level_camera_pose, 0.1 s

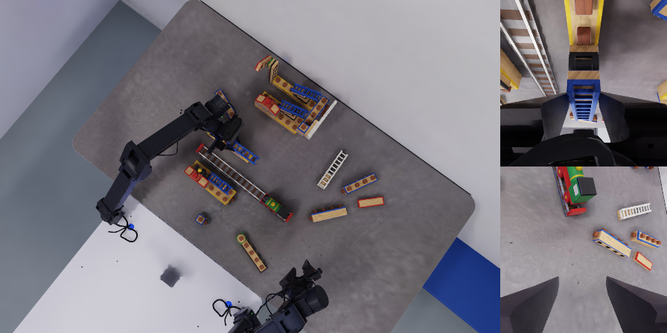R 155 1342 -149, 16 80 57, 71 -50 50, 52. L -66 1438 267, 53 75 -40, 59 1 81, 31. Camera 1526, -1 99 13, 100 1 0
R539836213516580557571450550052 L484860317553575460559501581031

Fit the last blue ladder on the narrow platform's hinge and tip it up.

L480866317548580463557504582000
